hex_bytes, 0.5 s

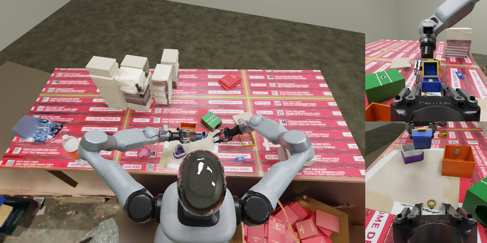R 191 1176 654, -81 58 -5, -7 0 100, 40. L 76 1083 624, 95 28 13, 13 0 -99, 36. Camera 1192, -1 83 56, 100 2 0

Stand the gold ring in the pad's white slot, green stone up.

80180289A80080080099C800800800800800800FFF
